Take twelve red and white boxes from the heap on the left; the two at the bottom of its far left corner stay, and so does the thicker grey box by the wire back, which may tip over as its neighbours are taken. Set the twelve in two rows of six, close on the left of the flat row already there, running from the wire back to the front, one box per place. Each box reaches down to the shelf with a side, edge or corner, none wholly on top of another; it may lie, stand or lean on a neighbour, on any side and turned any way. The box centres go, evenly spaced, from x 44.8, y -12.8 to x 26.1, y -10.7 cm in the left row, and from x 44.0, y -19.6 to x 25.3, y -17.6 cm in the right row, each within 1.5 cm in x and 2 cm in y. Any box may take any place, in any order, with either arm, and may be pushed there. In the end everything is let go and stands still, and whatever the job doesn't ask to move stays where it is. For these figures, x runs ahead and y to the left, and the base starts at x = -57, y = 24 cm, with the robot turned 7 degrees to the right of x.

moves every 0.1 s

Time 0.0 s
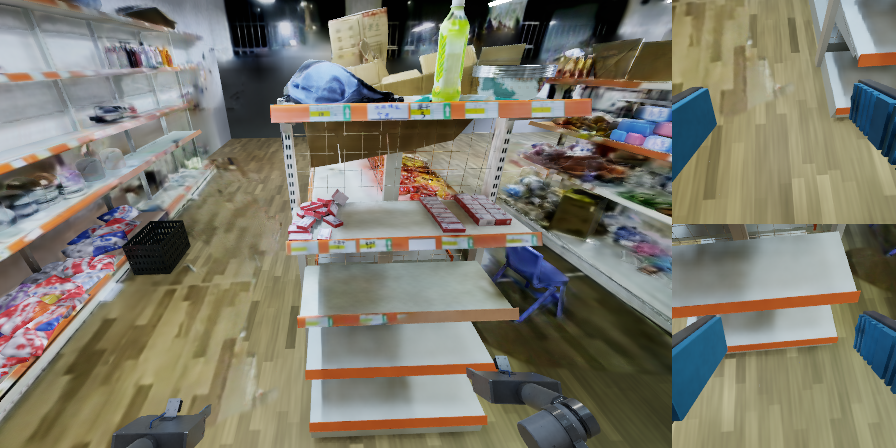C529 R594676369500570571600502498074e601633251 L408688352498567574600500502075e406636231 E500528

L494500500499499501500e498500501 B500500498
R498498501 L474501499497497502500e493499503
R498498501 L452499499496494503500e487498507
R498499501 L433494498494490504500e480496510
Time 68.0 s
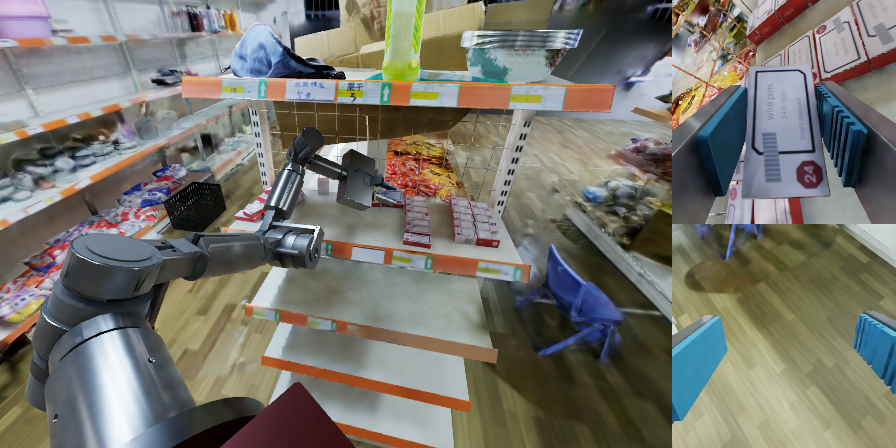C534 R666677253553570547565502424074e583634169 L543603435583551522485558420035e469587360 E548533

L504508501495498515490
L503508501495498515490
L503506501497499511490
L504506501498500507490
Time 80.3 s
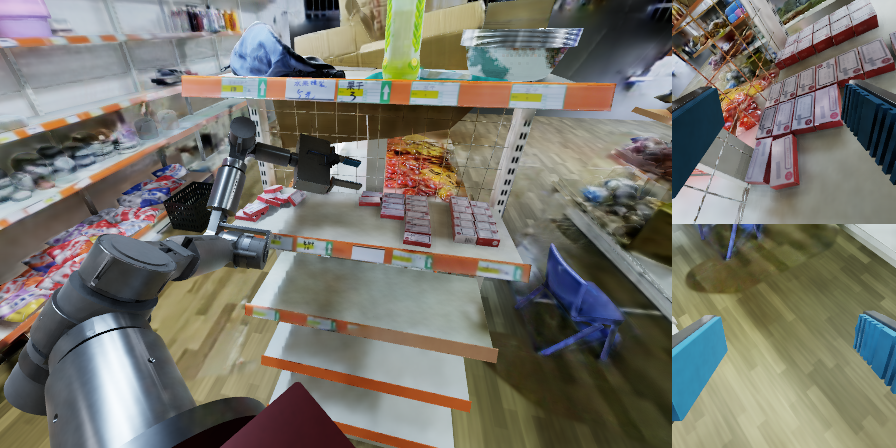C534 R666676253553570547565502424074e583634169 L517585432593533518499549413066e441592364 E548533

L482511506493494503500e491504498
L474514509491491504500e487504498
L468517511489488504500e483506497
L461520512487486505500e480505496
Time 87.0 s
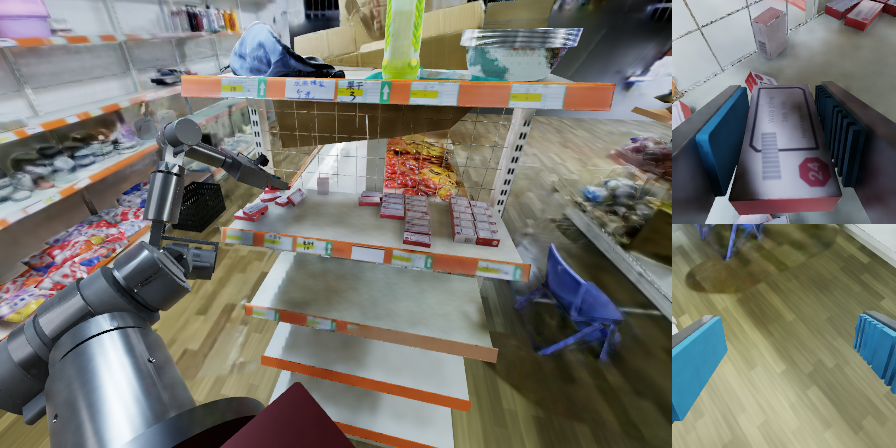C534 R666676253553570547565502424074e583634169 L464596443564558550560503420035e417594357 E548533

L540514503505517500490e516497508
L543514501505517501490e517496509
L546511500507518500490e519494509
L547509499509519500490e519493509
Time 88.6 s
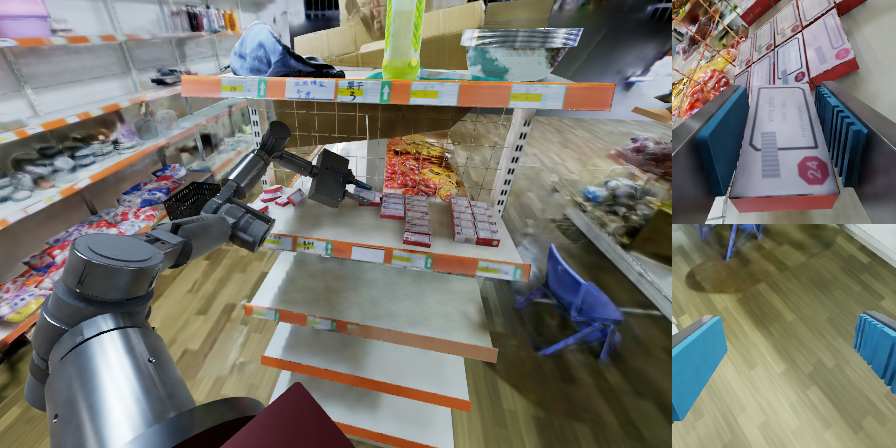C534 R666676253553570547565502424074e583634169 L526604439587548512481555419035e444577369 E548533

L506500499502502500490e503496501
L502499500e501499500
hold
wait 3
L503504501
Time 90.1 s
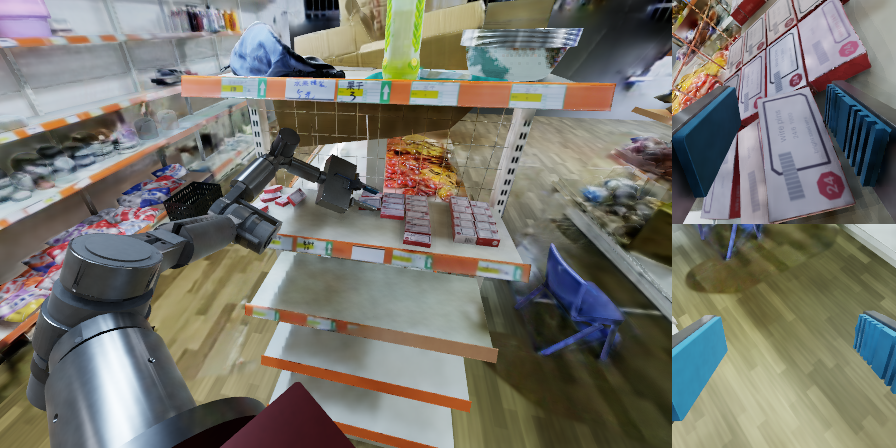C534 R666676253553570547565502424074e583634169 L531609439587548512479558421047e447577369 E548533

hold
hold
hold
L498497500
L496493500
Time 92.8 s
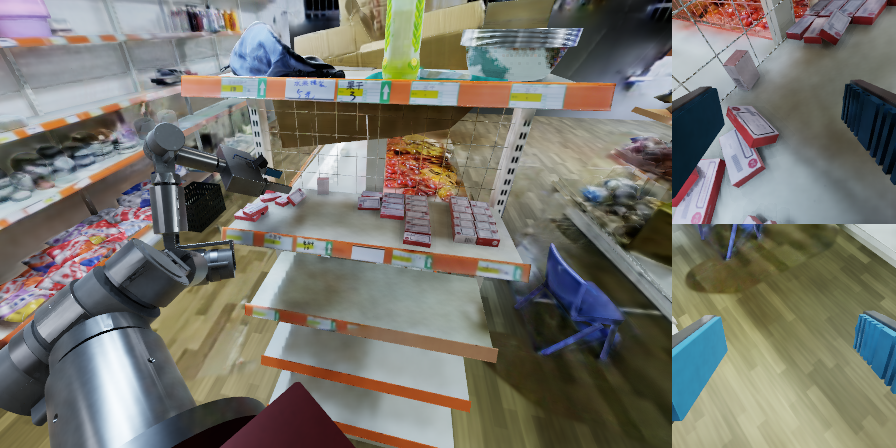C534 R666676253553570547565502424074e583634169 L461591433570550551550518415066e425600356 E548533

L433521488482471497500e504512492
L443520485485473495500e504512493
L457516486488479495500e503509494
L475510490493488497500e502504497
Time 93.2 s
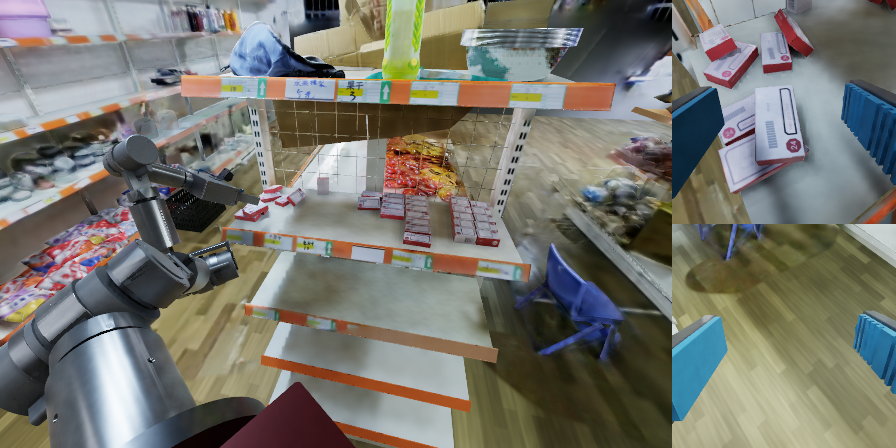C534 R666676253553570547565502424074e583634169 L440598427553558562577498436066e427604354 E548533

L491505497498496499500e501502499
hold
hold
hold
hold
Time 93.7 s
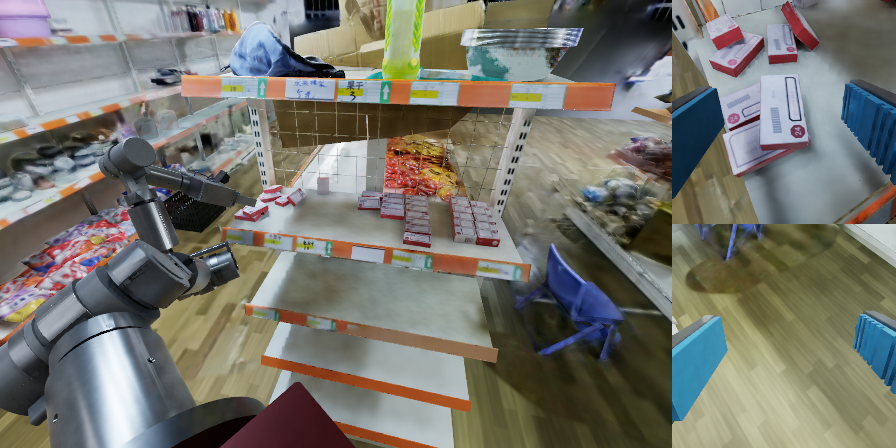C534 R666676253553570547565502424074e583634169 L438599426552558562578496438066e427605353 E548533

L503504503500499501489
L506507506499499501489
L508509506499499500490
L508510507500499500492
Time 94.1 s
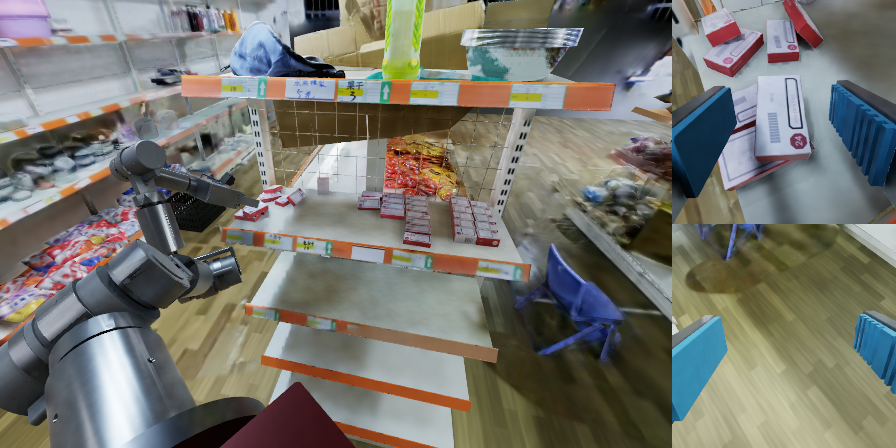C534 R666676253553570547565502424074e583634169 L441602429551559563579496439051e429606352 E548533

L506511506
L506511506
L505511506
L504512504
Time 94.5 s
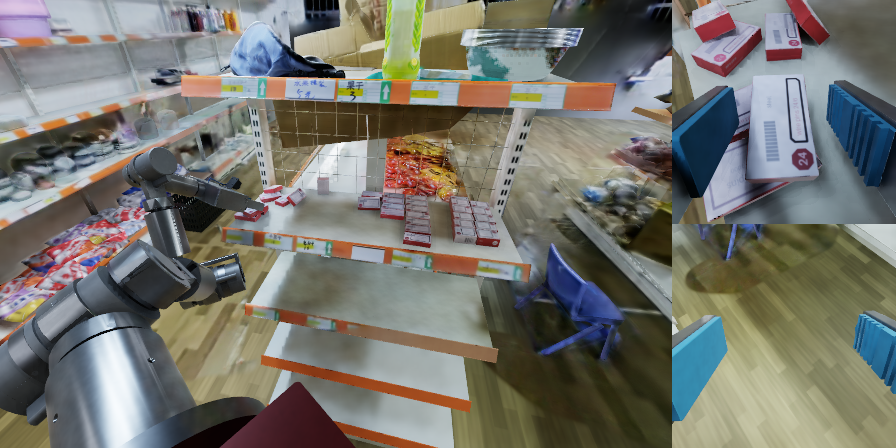C534 R666676253553570547565502424074e583634169 L443606431551559563579497439049e430609351 E548533

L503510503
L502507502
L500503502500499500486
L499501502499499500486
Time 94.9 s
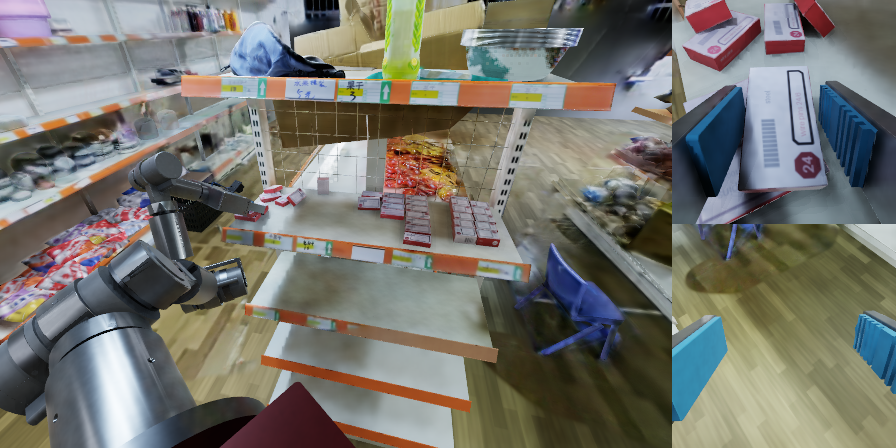C534 R666676253553570547565502424074e583634169 L444609432550559563580496440039e431610350 E548533

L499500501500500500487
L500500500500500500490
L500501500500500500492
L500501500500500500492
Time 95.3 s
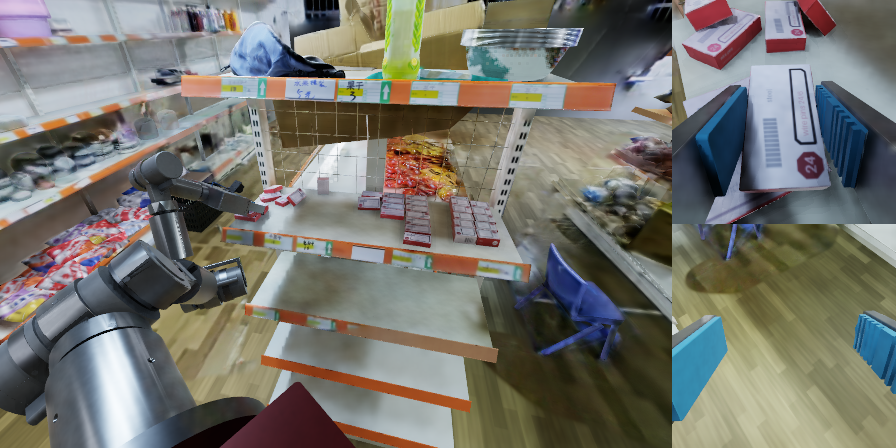C534 R666676253553570547565502424074e583634169 L444609432550560563580496440036e431610350 E548533

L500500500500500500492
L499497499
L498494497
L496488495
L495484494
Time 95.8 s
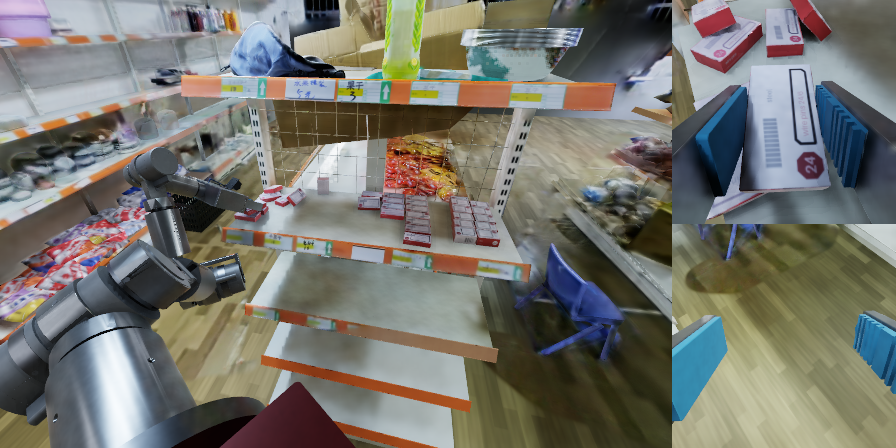C534 R666676253553570547565502424074e583634169 L442605431550560562580496440036e430608351 E548533

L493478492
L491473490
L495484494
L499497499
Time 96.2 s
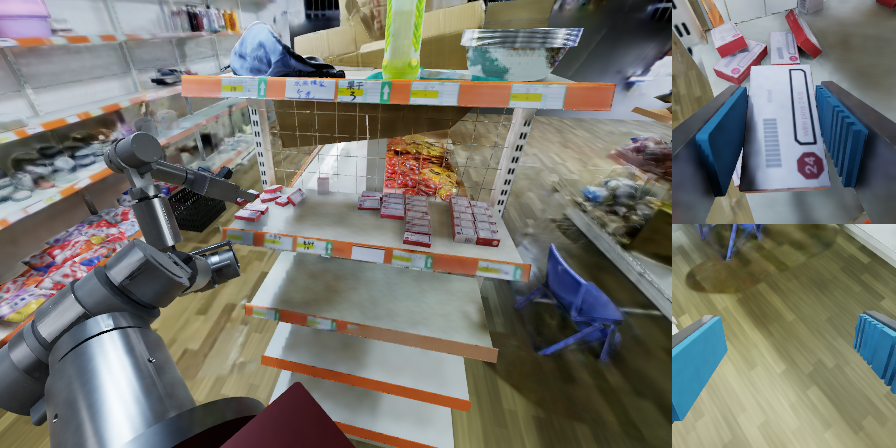C534 R666676253553570547565502424074e583634169 L440597428550559563580497440036e427604354 E548533

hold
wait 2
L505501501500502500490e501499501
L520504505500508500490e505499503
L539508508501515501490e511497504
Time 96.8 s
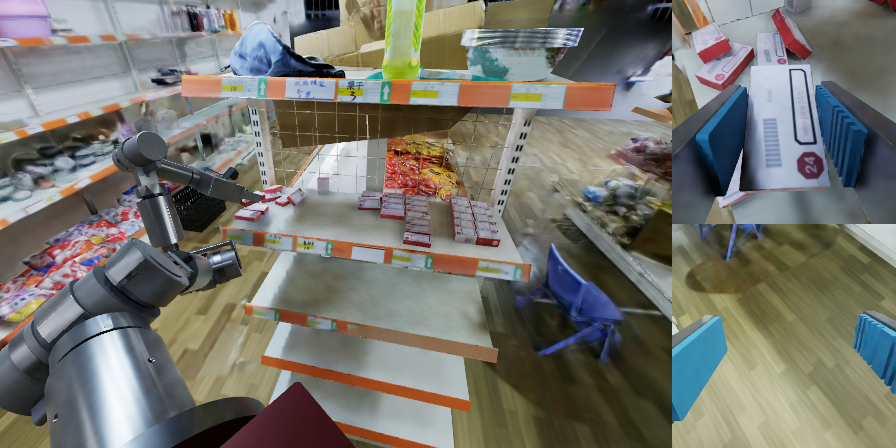C534 R666676253553570547565502424074e583634169 L446599429555560558574497433036e429603355 E548533

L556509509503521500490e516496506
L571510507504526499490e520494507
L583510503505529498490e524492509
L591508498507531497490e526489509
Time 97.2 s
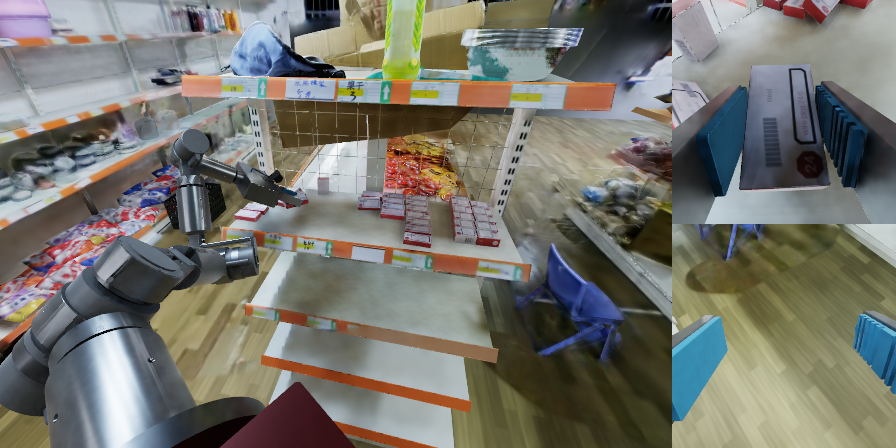C534 R666676253553570547565502424074e583634169 L479603432575555535541503409036e438600359 E548533

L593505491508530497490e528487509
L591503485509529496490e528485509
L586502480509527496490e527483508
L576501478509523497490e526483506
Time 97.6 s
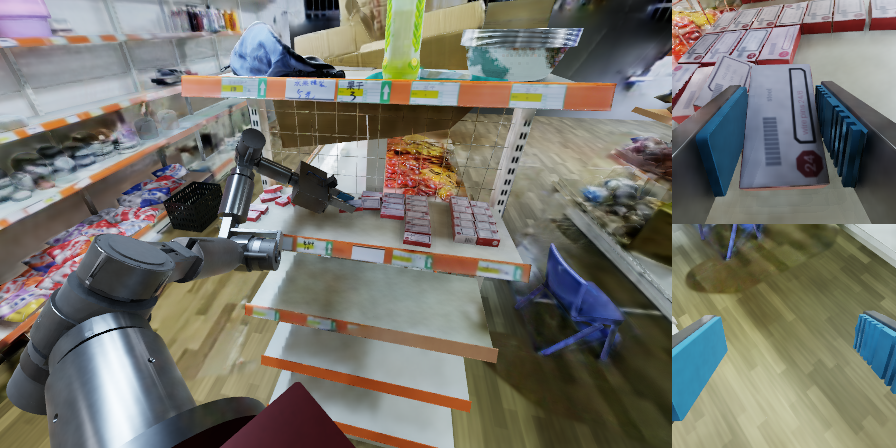C534 R666676253553570547565502424074e583634169 L517605426587549507500515401036e449593362 E548533

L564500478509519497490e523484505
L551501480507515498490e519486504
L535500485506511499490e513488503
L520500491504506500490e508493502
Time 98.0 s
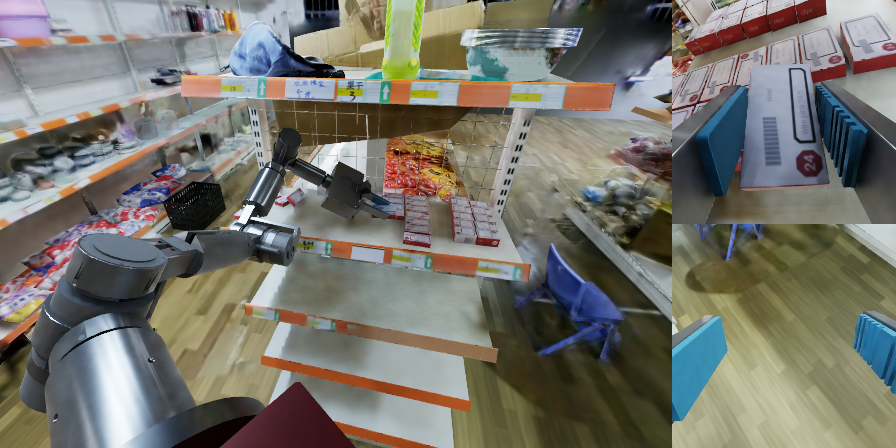C534 R666676253553570547565502424074e583634169 L536605419588547494481525405036e457588364 E548533

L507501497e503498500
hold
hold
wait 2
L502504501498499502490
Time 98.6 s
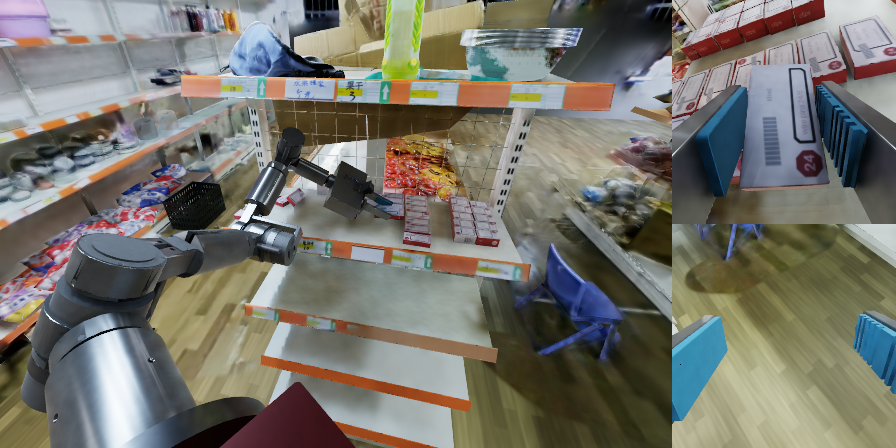C534 R666676253553570547565502424074e583634169 L538606419588548494479526406035e457587364 E548533

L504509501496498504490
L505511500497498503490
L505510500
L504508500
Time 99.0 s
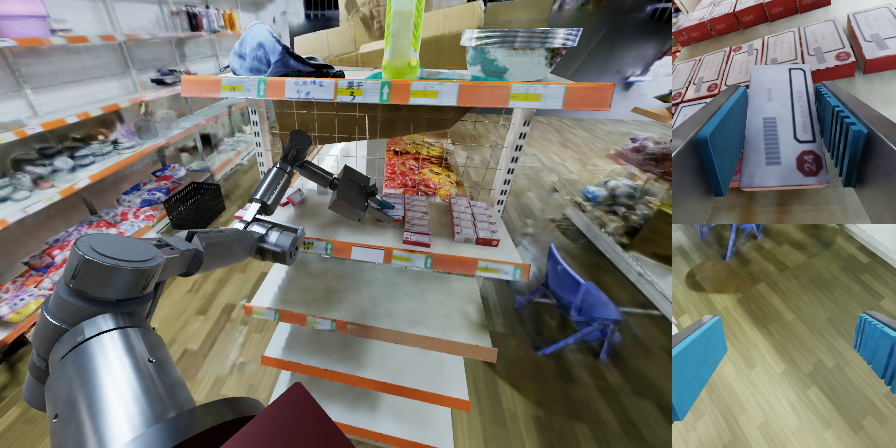C534 R666676253553570547565502424074e583634169 L540609419586550494481522404035e459586364 E548533

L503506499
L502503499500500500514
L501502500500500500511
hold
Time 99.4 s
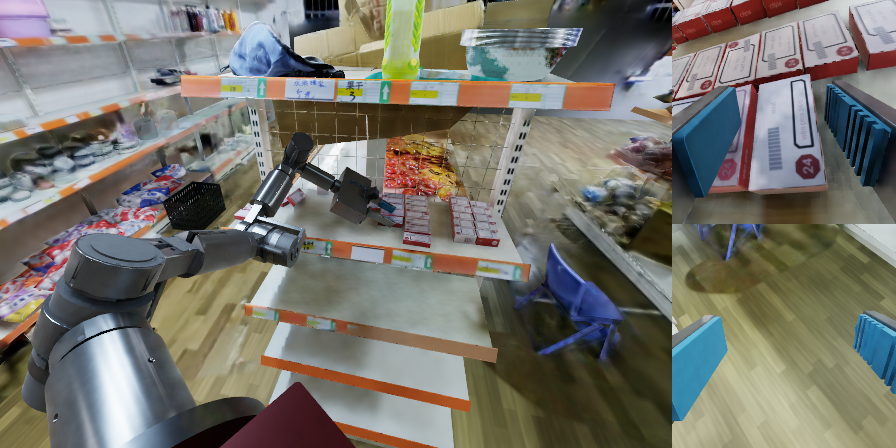C534 R666676253553570547565502424074e583634169 L540610419586550494481522404047e459587364 E548533

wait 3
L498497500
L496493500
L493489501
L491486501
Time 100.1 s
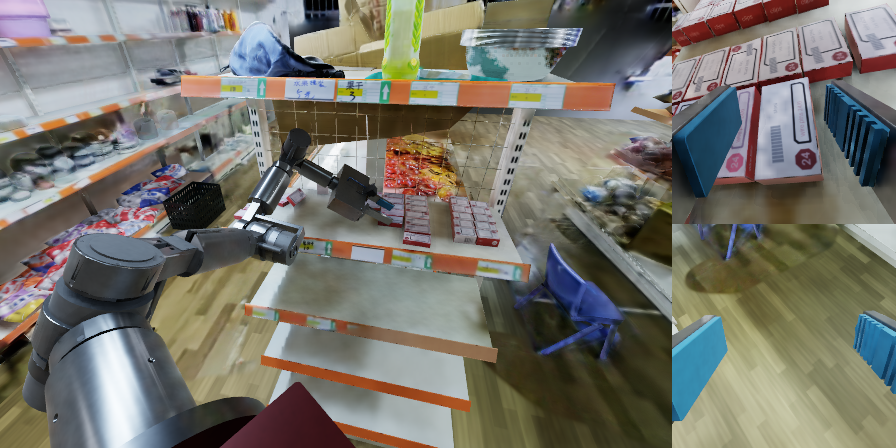C534 R666676253553570547565502424074e583634169 L538607419586550494480522404046e458586364 E548533

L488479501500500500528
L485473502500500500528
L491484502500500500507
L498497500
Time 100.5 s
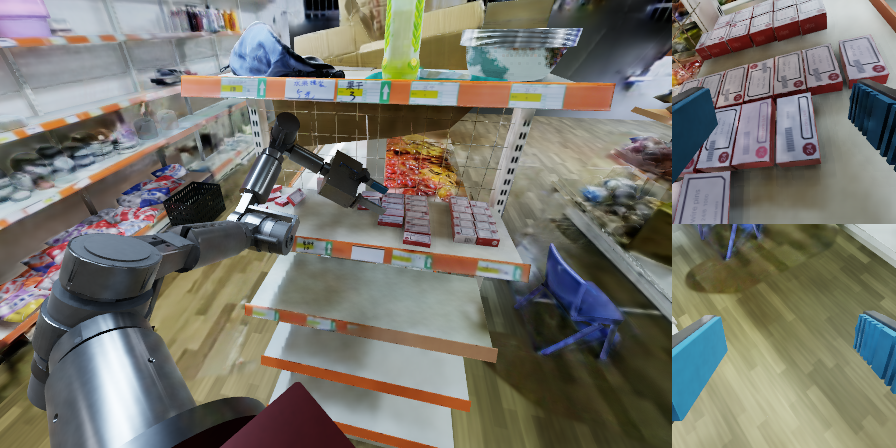C534 R666676253553570547565502424074e583634169 L534598420587550494481522404074e456582366 E548533

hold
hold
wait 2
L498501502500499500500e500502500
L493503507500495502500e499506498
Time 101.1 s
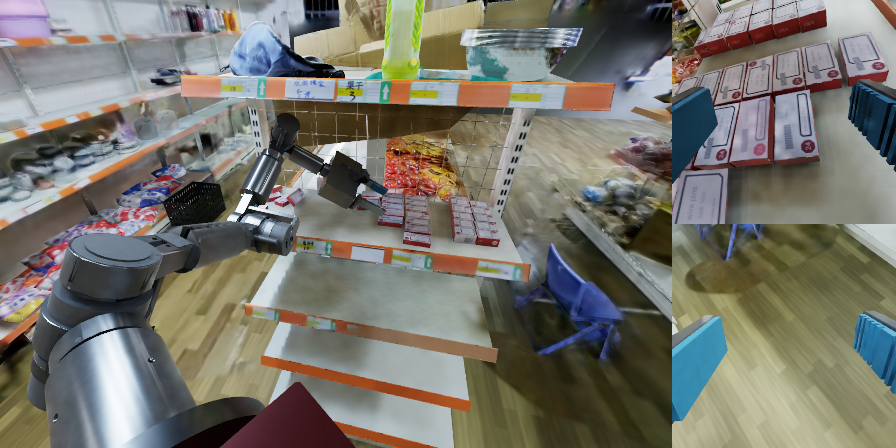C534 R666676253553570547565502424074e583634169 L533599421586551496482522404074e456584366 E548533

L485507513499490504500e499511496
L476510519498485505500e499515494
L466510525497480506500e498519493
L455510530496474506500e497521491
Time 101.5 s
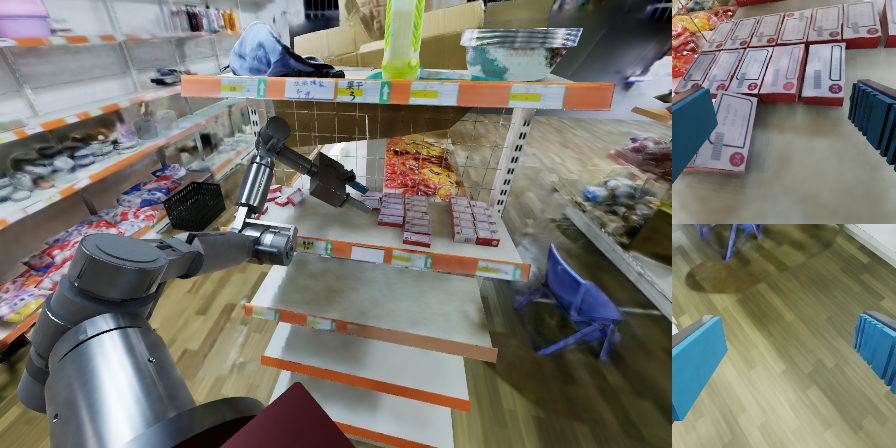C534 R666676253553570547565502424074e583634169 L521602430580557516507517402074e455591363 E548533

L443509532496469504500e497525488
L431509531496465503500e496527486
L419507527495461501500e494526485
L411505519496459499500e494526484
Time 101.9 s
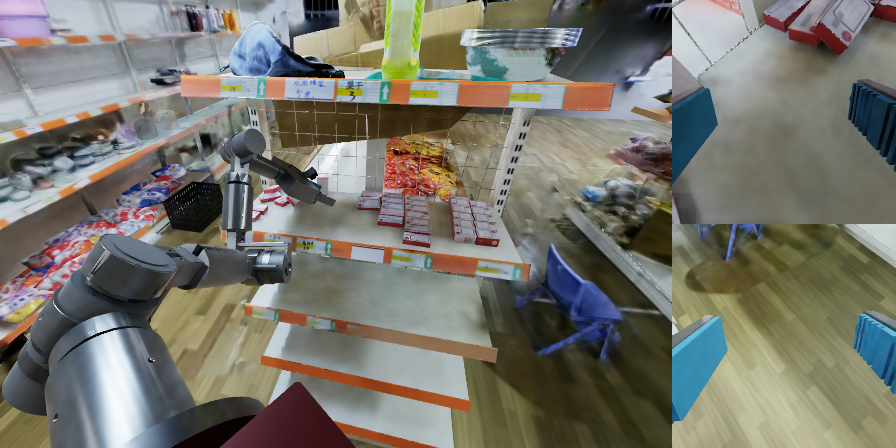C534 R666676253553570547565502424074e583634169 L488605441560561552559511420074e454601357 E548533

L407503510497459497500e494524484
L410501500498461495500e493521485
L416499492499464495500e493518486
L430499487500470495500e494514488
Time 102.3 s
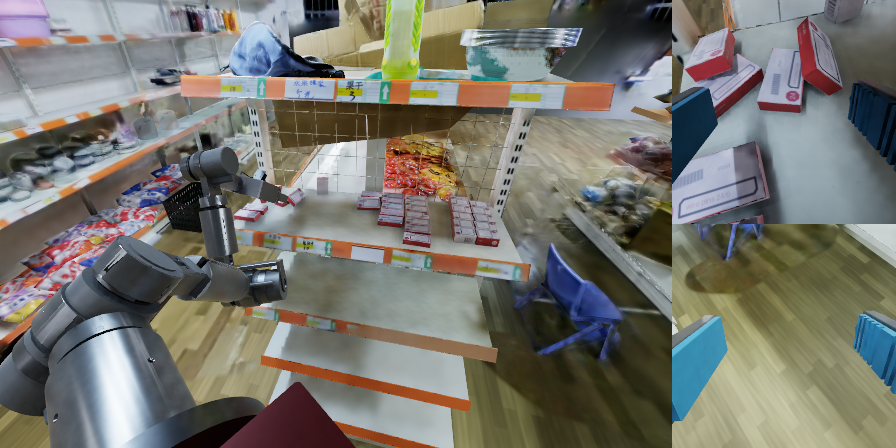C534 R666676253553570547565502424074e583634169 L451604440527559576593503464074e451609351 E548533

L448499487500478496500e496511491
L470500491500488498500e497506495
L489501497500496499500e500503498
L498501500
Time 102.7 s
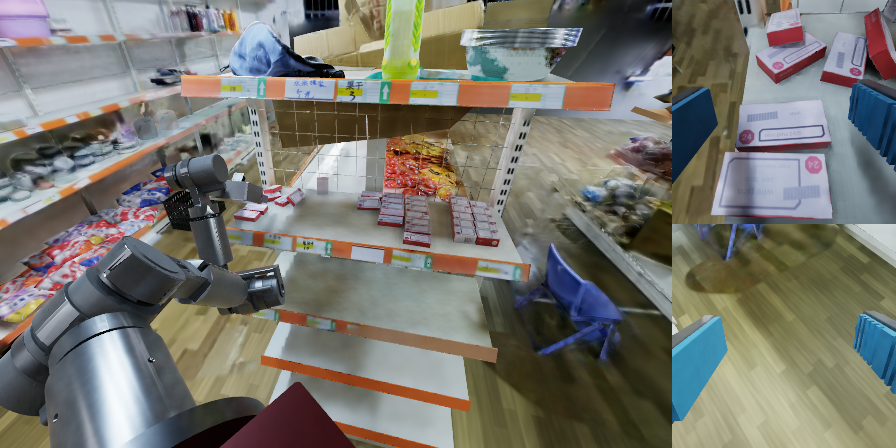C534 R666676253553570547565502424074e583634169 L440604437517559579598500480074e450612349 E548533

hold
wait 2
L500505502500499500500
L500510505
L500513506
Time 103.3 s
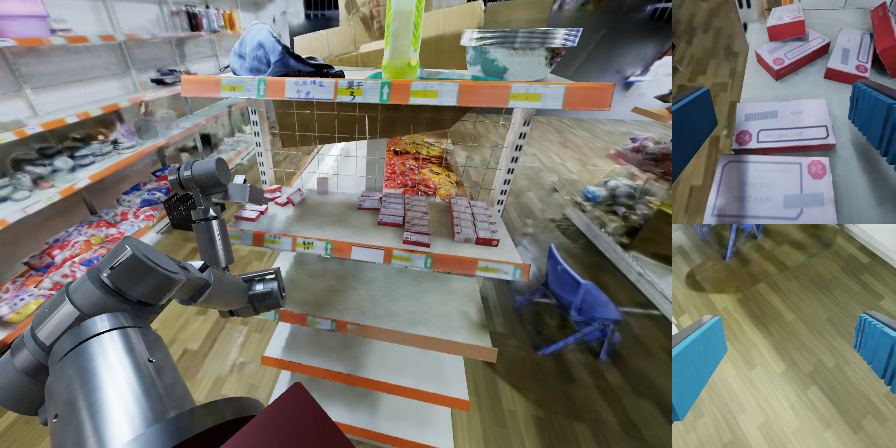C534 R666676253553570547565502424074e583634169 L440607438516559579598499481074e451613348 E548533

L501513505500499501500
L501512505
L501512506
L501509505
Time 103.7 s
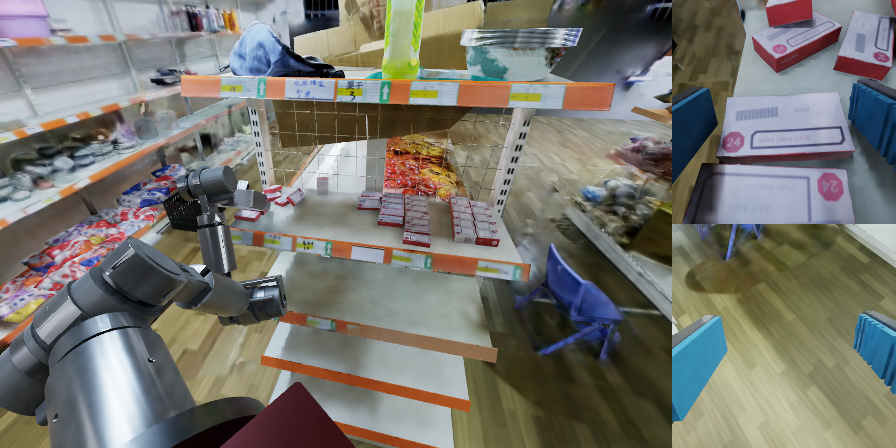C534 R666676253553570547565502424074e583634169 L440612440515559580598500482074e452615345 E548533

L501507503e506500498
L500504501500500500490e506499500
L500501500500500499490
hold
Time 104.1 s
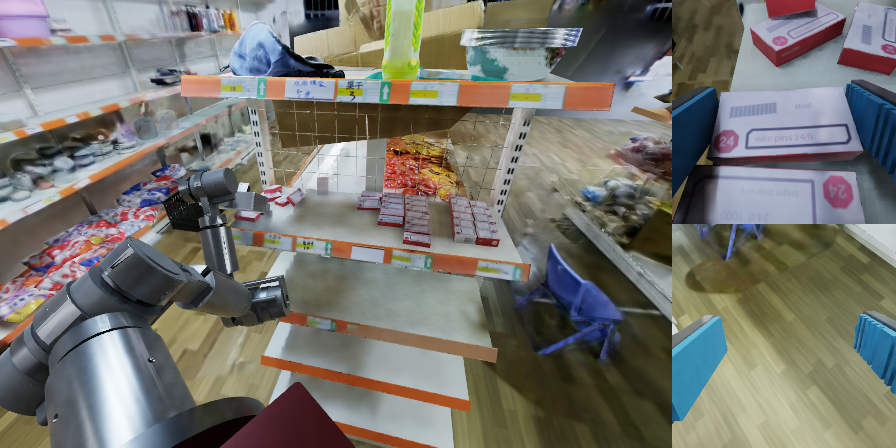C534 R666676253553570547565502424074e583634169 L440613441515559579598500481067e453616345 E548533

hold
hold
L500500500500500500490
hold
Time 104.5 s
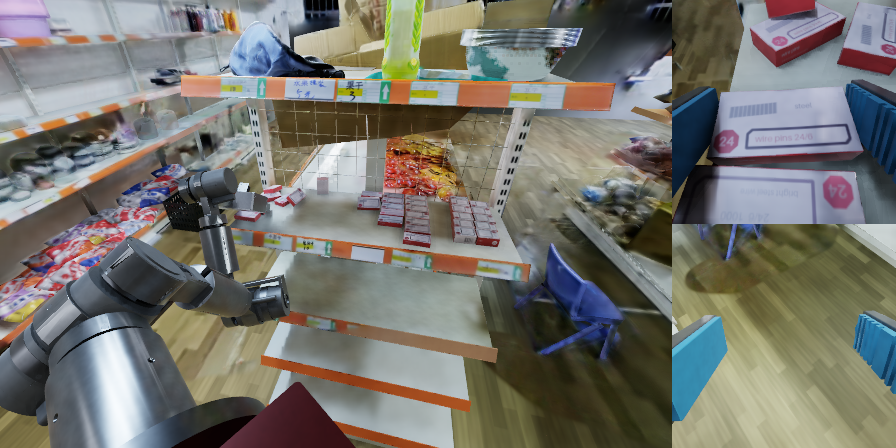C534 R666676253553570547565502424074e583634169 L440613441515559579598500481067e453615345 E548533

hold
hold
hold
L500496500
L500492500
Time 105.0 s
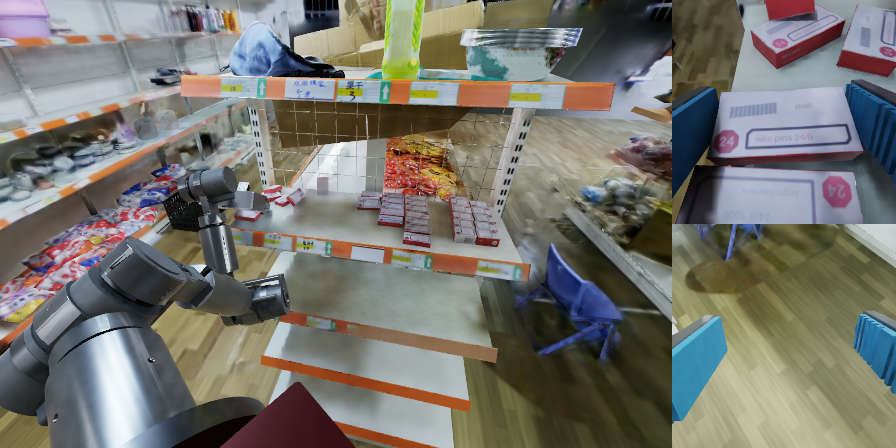C534 R666676253553570547565502424074e583634169 L440612441515559579598500481067e453615345 E548533

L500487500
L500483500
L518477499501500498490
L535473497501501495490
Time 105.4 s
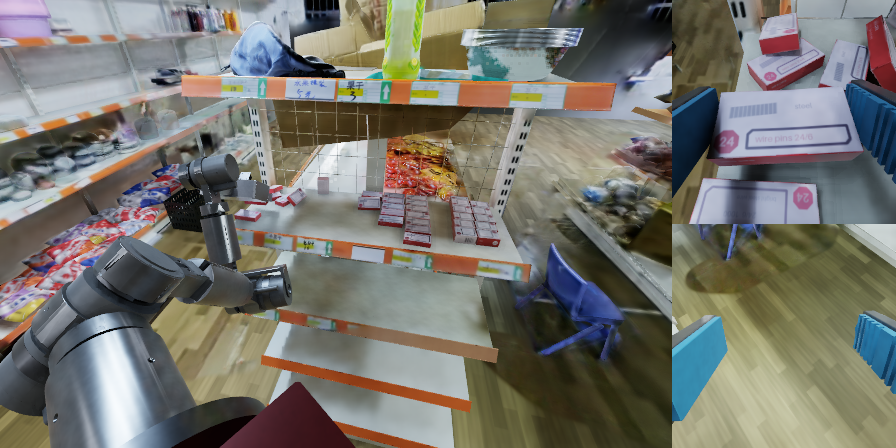C534 R666676253553570547565502424074e583634169 L445604440517558580598498481067e455611349 E548533

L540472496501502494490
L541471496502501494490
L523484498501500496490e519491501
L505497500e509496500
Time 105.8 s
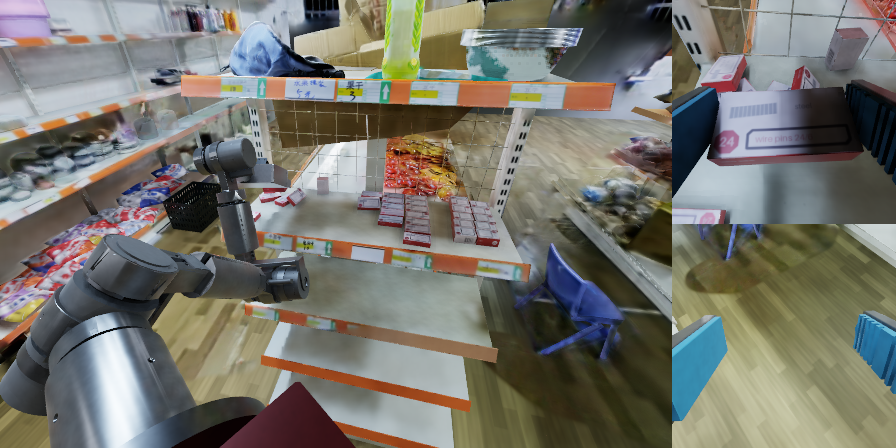C534 R666676253553570547565502424074e583634169 L458594440522555581598491480067e463606351 E548533

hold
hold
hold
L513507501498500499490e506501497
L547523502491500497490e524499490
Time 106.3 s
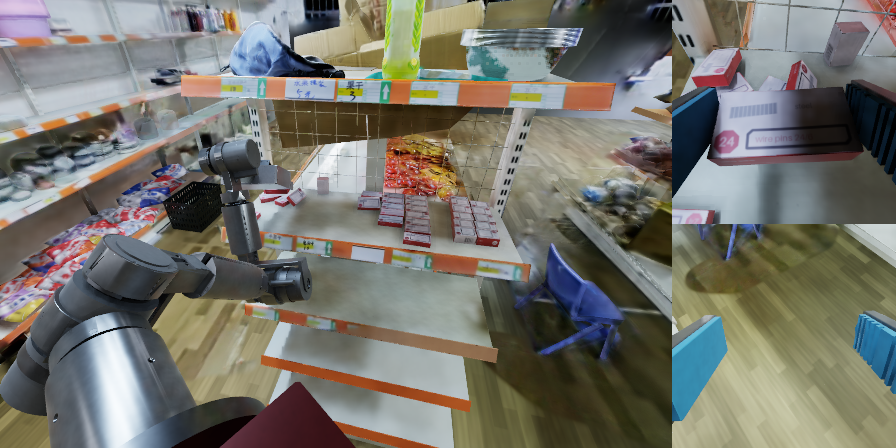C534 R666676253553570548565502424074e583634169 L463598440522558578598489481067e467605349 E548533

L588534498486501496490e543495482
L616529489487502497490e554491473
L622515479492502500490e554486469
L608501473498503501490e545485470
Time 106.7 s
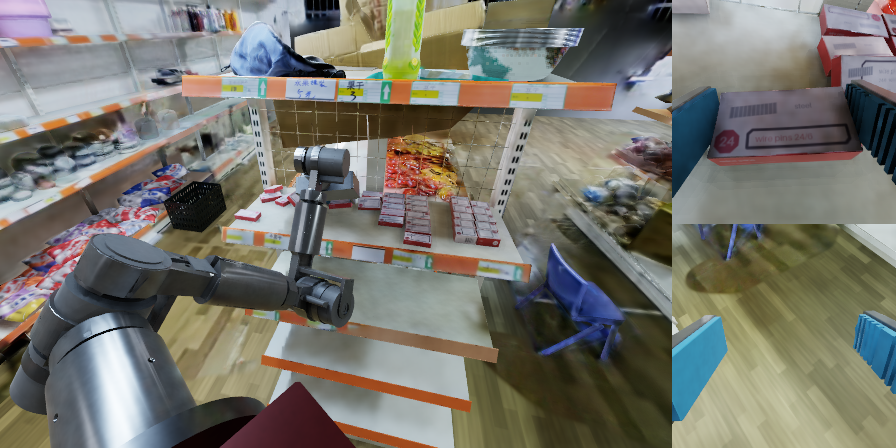C534 R666676253553570547565502424074e583634169 L511607435525569568597482482067e486601340 E548533

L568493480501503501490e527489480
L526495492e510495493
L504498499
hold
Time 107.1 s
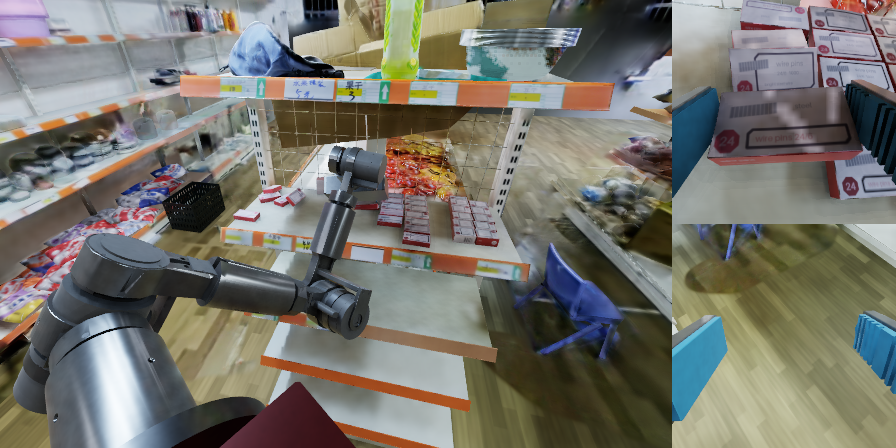C534 R666676253553570547565502424074e583634169 L523606432527568568596483479067e492598336 E548533

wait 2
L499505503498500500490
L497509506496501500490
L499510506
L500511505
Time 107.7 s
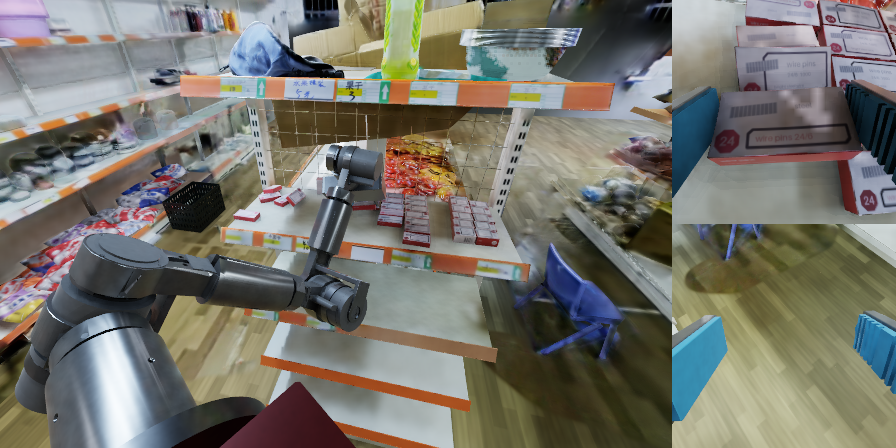C534 R666676253553570547565502424074e583634169 L522608434527570566596482479067e491598338 E548533

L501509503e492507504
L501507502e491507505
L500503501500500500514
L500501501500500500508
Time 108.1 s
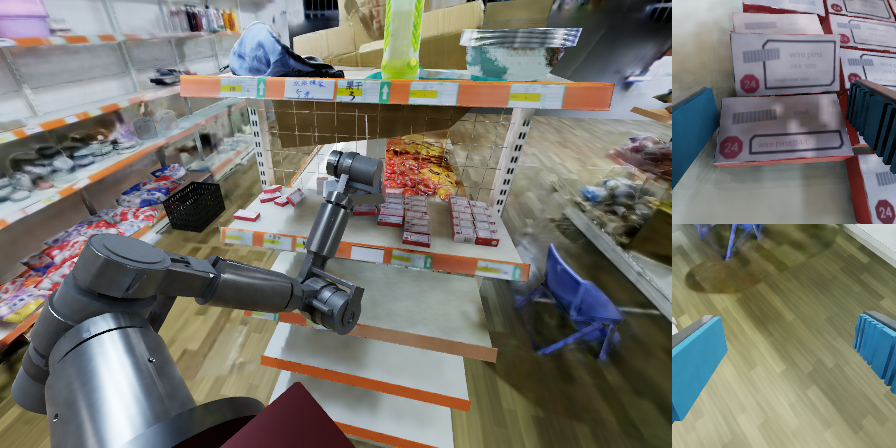C534 R666676253553570547565502424074e583634169 L522611435527571565596482479072e489600339 E548533

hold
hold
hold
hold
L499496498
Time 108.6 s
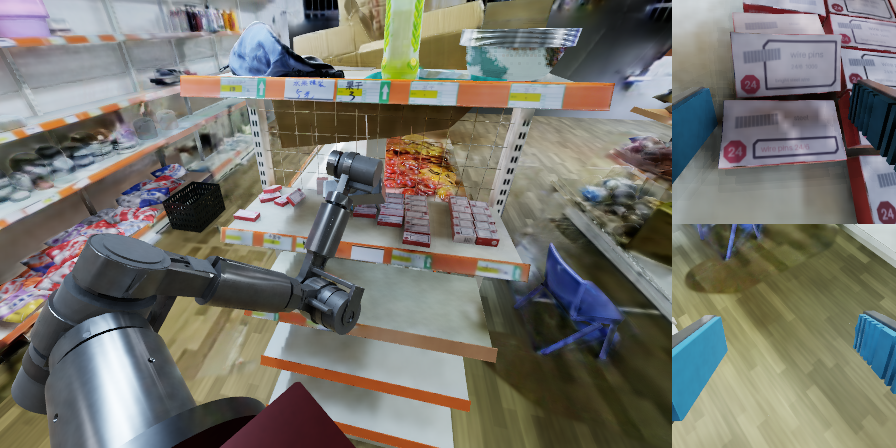C534 R666676253553570547565502424074e583634169 L522611435527571565596482479074e489600339 E548533

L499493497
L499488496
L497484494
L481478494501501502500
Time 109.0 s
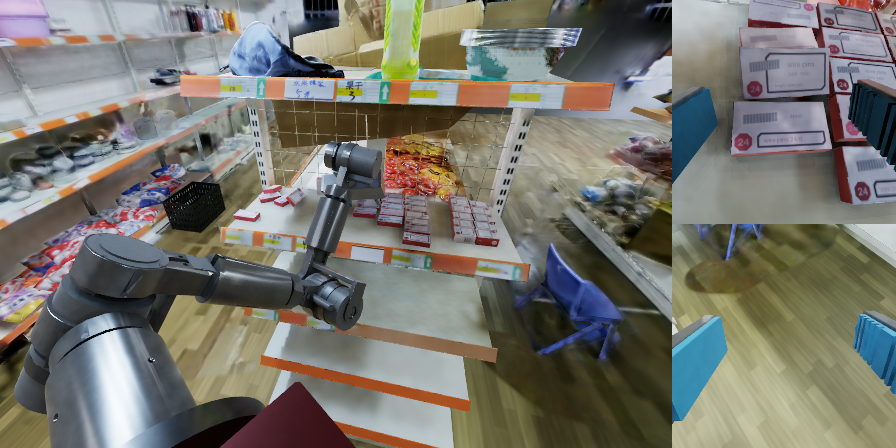C534 R666676253553570547565502424074e583634169 L520605433527571565596483479074e490598340 E548533

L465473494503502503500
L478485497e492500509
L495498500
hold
